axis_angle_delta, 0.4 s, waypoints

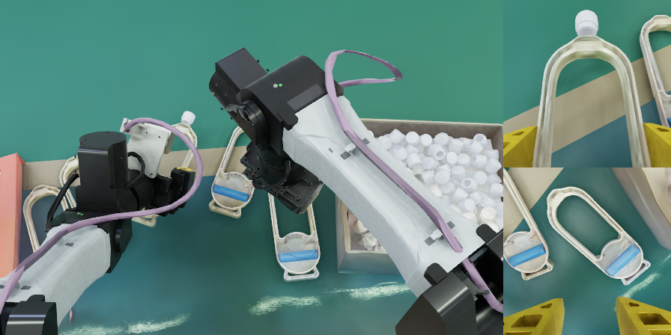R 345 -46 152, 7 -9 -99, -70 -72 2, 35. L 437 133 65, 68 -33 -65, -42 -91 2, 68. Camera 57 24 806, 44 -4 -90, -9 -100 0

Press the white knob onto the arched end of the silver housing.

right position: -0.1 -0.4 0.3; rotation: -0.87 -0.31 -0.40 1.4; gripper: 3.6
left position: 6.7 0.9 -0.7; rotation: 0.07 -0.03 1.00 12.1; gripper: 5.5
